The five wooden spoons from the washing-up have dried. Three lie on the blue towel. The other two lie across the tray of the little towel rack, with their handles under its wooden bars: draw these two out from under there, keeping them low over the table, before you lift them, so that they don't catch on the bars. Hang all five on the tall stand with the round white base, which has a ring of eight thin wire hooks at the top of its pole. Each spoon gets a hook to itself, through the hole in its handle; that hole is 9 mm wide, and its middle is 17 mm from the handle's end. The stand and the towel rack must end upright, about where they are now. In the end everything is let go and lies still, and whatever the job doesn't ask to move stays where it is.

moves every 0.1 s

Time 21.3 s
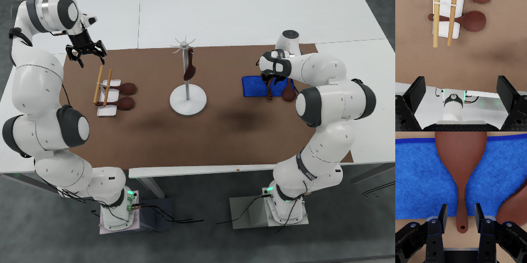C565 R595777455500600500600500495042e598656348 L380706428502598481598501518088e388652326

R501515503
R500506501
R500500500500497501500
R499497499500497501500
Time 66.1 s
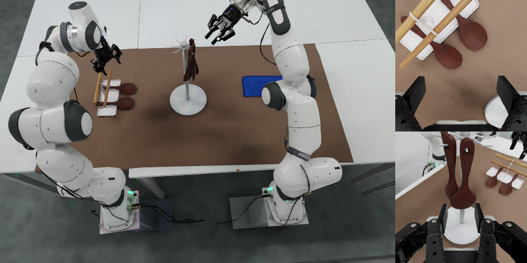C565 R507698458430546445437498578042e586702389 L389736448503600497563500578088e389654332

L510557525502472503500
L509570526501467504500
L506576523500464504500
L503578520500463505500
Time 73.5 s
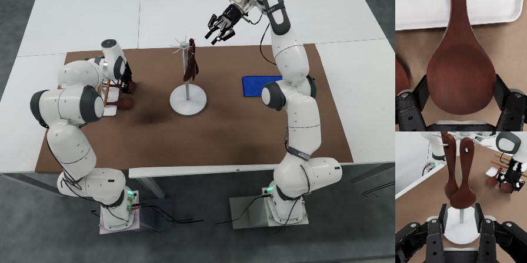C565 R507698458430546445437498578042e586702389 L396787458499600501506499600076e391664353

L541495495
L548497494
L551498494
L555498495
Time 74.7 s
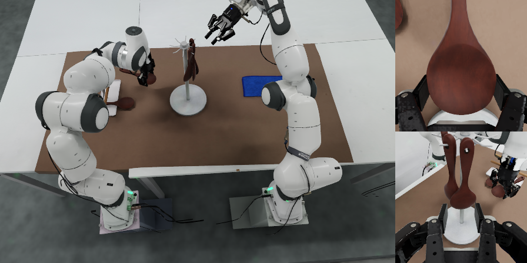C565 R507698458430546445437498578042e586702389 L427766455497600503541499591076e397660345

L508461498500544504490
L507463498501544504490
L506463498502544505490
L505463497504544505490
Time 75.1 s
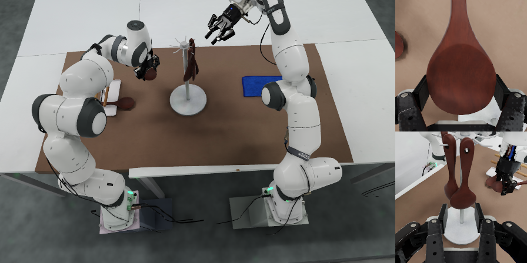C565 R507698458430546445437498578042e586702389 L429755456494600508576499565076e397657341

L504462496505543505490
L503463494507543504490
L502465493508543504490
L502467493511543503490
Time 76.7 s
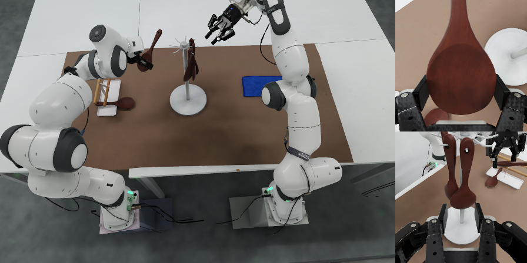C565 R507698458430546445437498578042e586702389 L431727452526589538581501441076e391650312

L508494499503504496490
L508494500502503496490
L507494499502502497490
L507494499501502497490
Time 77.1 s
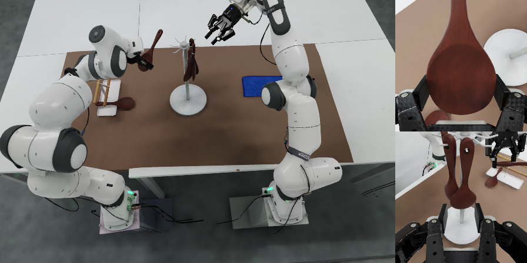C565 R507698458430546445437498578042e586702389 L432727452528588539580501440076e391650311

L505494500501502497490
L503496500
L501498500
hold
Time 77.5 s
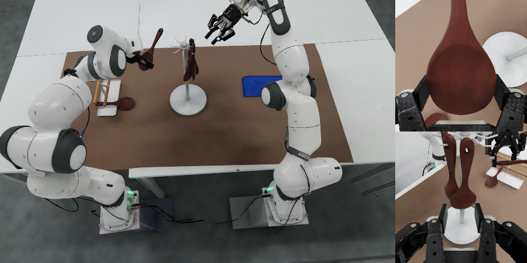C565 R507698458430546445437498578042e586702389 L433726452531587539579500439076e390650311

hold
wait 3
L500499500501503499490
L500496499503507498490
L501493497505514495490
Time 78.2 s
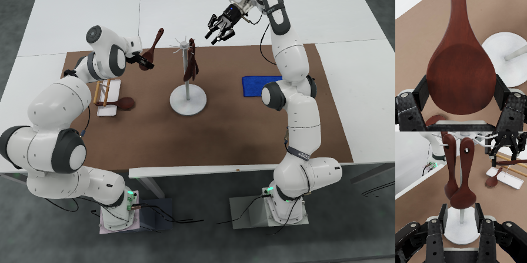C565 R507698458430546445437498578042e586702389 L433725452534586539576500435076e390650311

L501490495507518493490
L503488490509524490490
L505488486510528489490
L510490482509532486490
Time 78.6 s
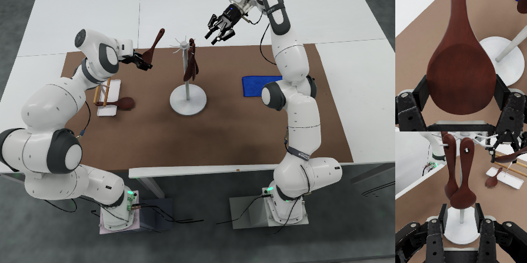C565 R507698458430546445437498578042e586702389 L435722450552577537558500419076e387650310

L513491481509534484490
L517494483508536481490
L520495487508537479490
L520498494506534480490
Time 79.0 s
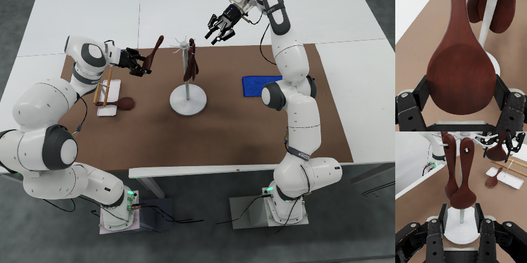C565 R507698458430546445437498578042e586702389 L439720442577560520525500403076e384650312

L520502503504531482490
L520505509502526486490
L519507512501523488490
L521508512500516492490
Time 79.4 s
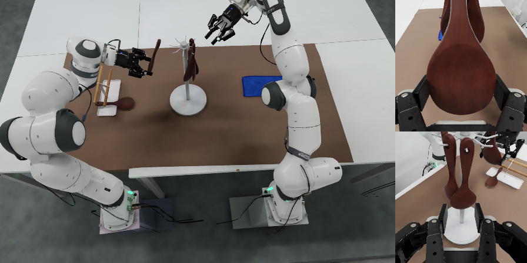C565 R507698458430546445437498578042e586702389 L445720440589545501500503400076e386652323

L521508510500511496490
L518506508499506499490
L515503505499504500490
L510501504
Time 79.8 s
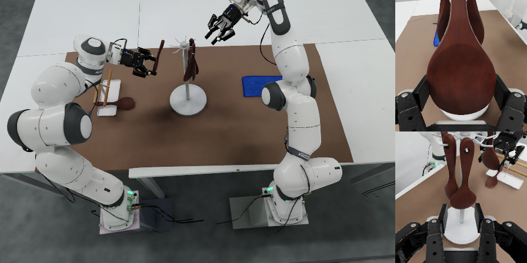C565 R507698458430546445437498578042e586702389 L449721441590543496494504400076e389653329

L506501505
L504502505
L503503505
L503503505
L503503505
L503503505
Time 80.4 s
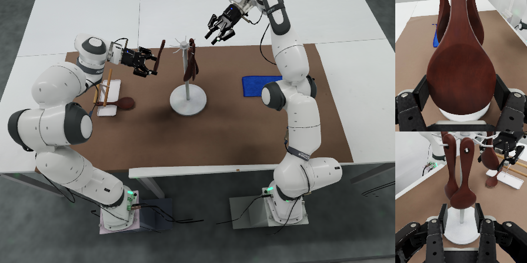C565 R507698458430546445437498578042e586702389 L450721441590543496493504400076e389653330

L502503505
L500503504
L498501502
L497499501
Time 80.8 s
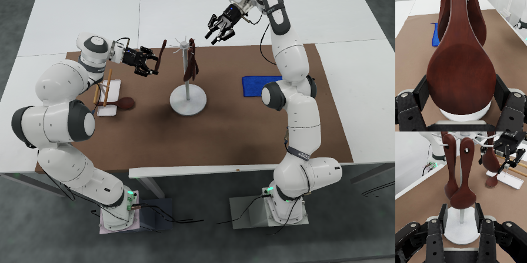C565 R507698458430546445437498578042e586702389 L451722443590543494492503400076e390654332

L498498499
L499498498
L500498498
L501498497
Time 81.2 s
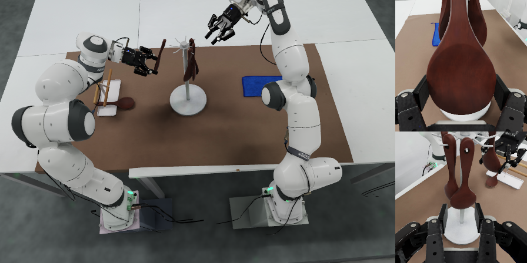C565 R507698458430546445437498578042e586702389 L450722443590543494492502400076e390654332

L500498498
L500498498
L500498498
L500498498
L503500498
L506502498
L508503498
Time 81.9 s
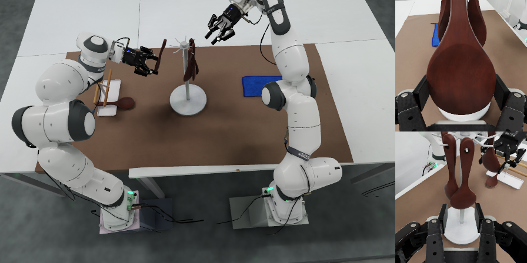C565 R507698458430546445437498578042e586702389 L451722443590543494492502400076e390654332

L509504498
L508504499
L508505500
L506506501
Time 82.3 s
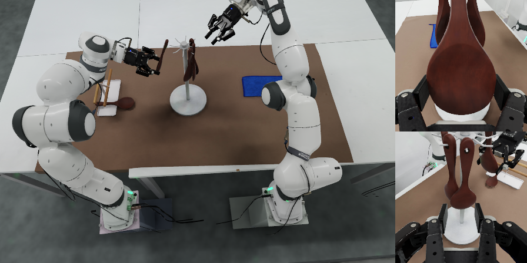C565 R507698458430546445437498578042e586702389 L453722442590542493491502400076e391654332

L504506501
L503506502
L502506502
L502506502
L502506502
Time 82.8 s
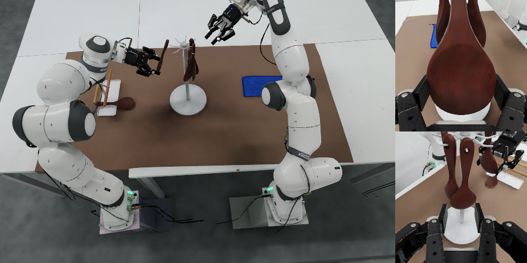C565 R507698458430546445437498578042e586702389 L454722442590543493492502400076e391654332

L502505501
L502503500
hold
hold
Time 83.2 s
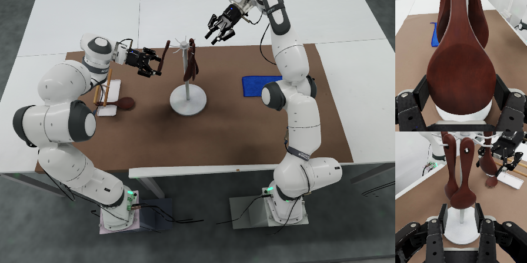C565 R507698458430546445437498578042e586702389 L454723442590543494493502400076e391654332

hold
hold
hold
hold
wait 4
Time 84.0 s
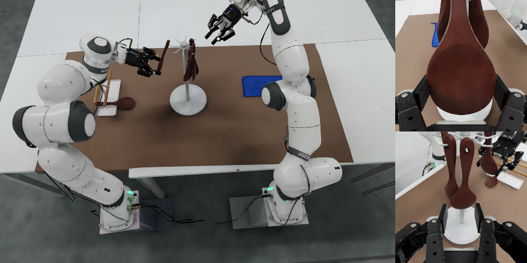C565 R507698458430546445437498578042e586702389 L454723443590543495493502400076e391654332

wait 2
L501501499
L502501499
L502501499
L502502500
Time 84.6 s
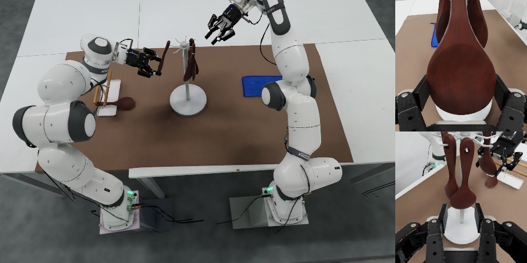C565 R507698458430546445437498578042e586702389 L454723442590543494492502400076e391654332

L502502500
L503502501
L503503501
L503503501
L503503502
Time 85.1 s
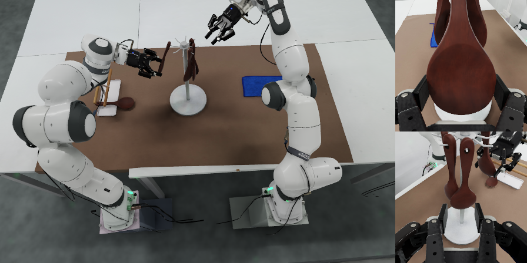C565 R507698458430546445437498578042e586702389 L455724442590543494492502400076e391654332

L502502502
L502502502
L501501503
L501501503
L501501502
L501501502
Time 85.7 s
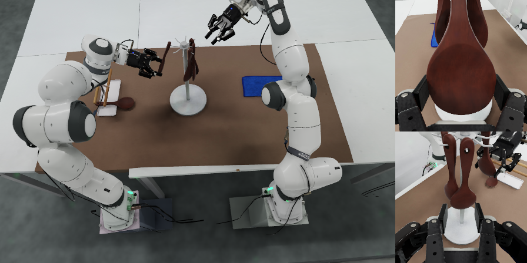C565 R507698458430546445437498578042e586702389 L455724442590543494493503400076e391654332

L501501501
L501501501
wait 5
L500501501
L501501501
L503502501
L504502501
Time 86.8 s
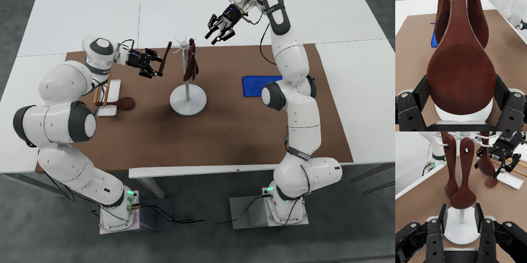C565 R507698458430546445437498578042e586702389 L456724442590543494493503400076e391654332

L505503500
L506504500
L506504500
L507504500
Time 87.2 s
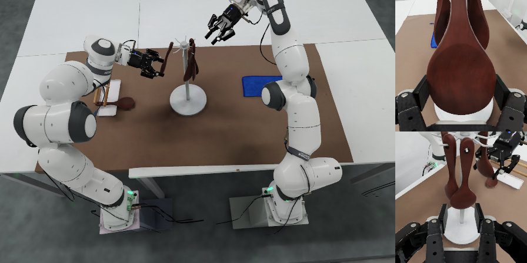C565 R507698458430546445437498578042e586702389 L458725442590543495493503400076e392654332

L507504501
L507504501
L505504501
L504503501
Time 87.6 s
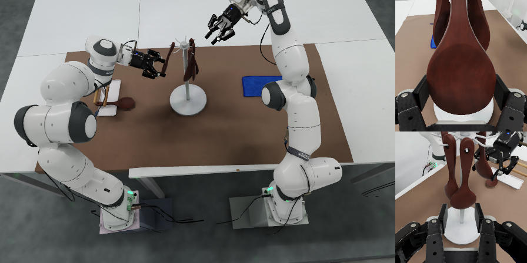C565 R507698458430546445437498578042e586702389 L459725442590543495493503400076e392654332

L502503501
L502503502
L502503502
L502503502
L502502501
L501502501
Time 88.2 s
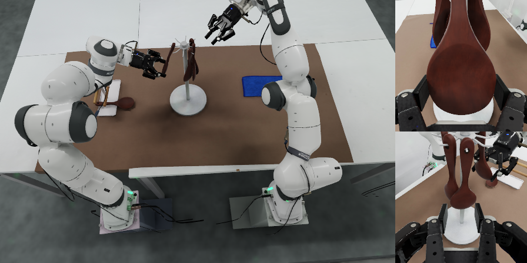C565 R507698458430546445437498578042e586702389 L460726442590543494493502400076e392654332

L501500501
hold
hold
hold
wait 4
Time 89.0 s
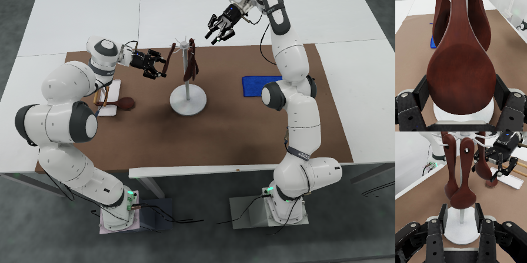C565 R507698458430546445437498578042e586702389 L460726442590543495493503400076e392654333

hold
hold
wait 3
L498500500500500500514
L497500500500500500513
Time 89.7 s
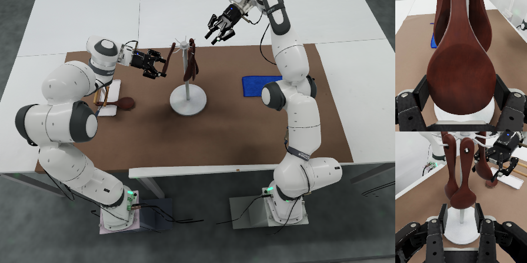C565 R507698458430546445437498578042e586702389 L460726442590543495493503400077e392654333

L493499500499501501512
L489498499499501502510
L477498499498502503500
L467498497497503504500
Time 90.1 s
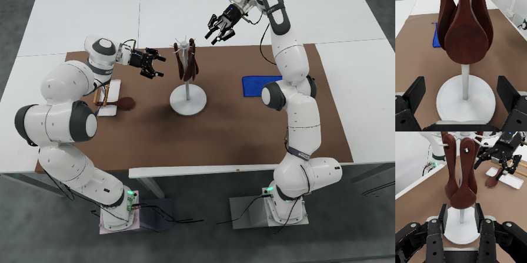C565 R507698458430546445437498578042e586702389 L457725443590543495493503400088e392654333

L451500497497503505500
L440502498497503504500
L428510498498501511500
L422517496500501517500
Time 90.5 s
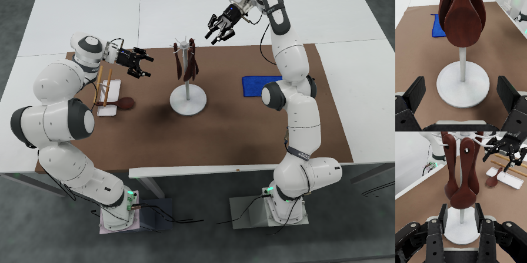C565 R507698458430546445437498578042e586702389 L440726443587549495493502400088e389654333

L422527494501500527500
L425531490502499534500
L432536487502497538500
L438538485503495540500
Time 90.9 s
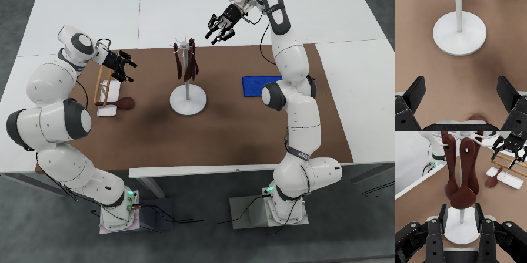C565 R507698458430546445437498578042e586702389 L416738443565576495492500400088e387653331

L447543481503494540500
L454548478504494540500
L462554477503493539500
L466557477503492538500
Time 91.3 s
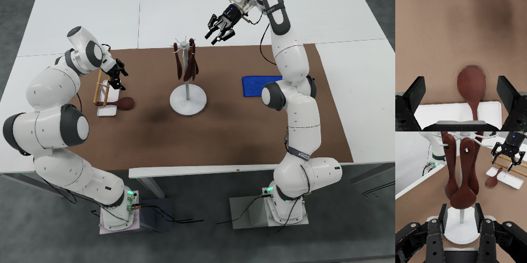C565 R507698458430546445437498578042e586702389 L400754441528596498498499400088e387652327

L473556479502492532500
L478554481502492526500
L484545484502495516500
L486540489501497509500
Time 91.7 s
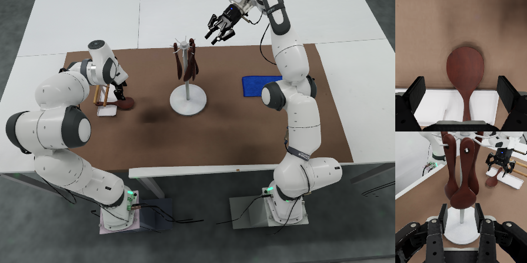C565 R507698458430546445437498578042e586702389 L395769436505600500504500400088e389652327

L489530492501498504500
L490522495501498503500
L491513496501498503500
L492506496
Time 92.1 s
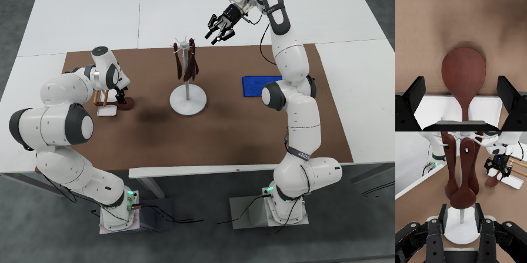C565 R507698458430546445437498578042e586702389 L394776436503600500504500400088e390653330

L492502496
L492501496
L492501496
L493501496
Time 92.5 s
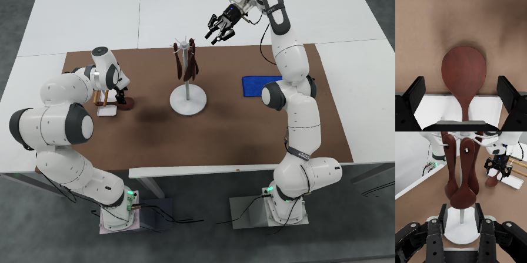C565 R507698458430546445437498578042e586702389 L393776436502600500505500400088e390653330

L494501496
L497500496
L500499496
L502498497
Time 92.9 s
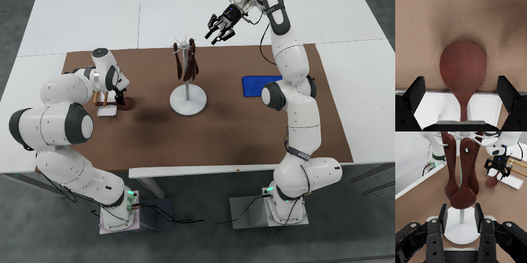C565 R507698458430546445437498578042e586702389 L392777435501600500506500400088e390653330

L502497498
L501496498
L500496498
L500497498
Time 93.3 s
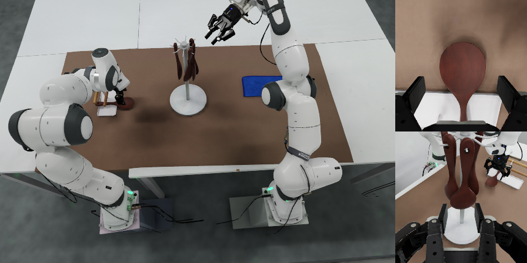C565 R507698458430546445437498578042e586702389 L392776435501600501506501400088e390653329

hold
hold
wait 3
L499509500
L499517500
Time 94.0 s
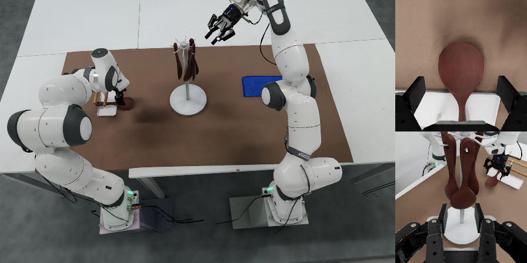C565 R507698458430546445437498578042e586702389 L392776434501600501506501400088e389653328

L498524500
L498528502
L498527505
L499524506
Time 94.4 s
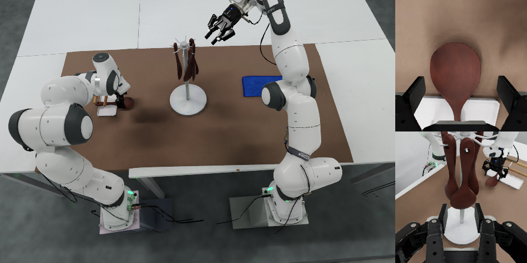C565 R507698458430546445437498578042e586702389 L392781432501600501506501400088e390653330

L500519508
L500516508
L500515508
L501515508
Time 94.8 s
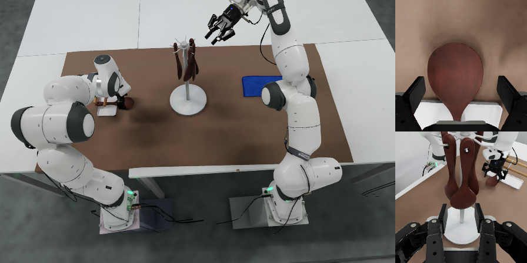C565 R507698458430546445437498578042e586702389 L391784432500600501506501400088e390654332

L501515508
L501516508
L501516508
L501516507
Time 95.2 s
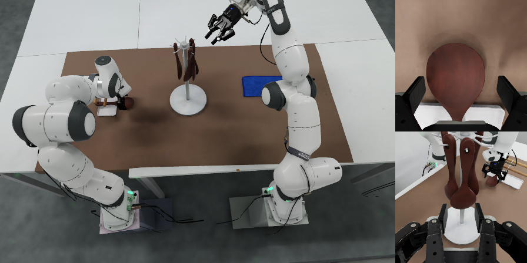C565 R507698458430546445437498578042e586702389 L391786433500600501506501400088e391654333

L502516507
L502516506
L502515506
L502514506
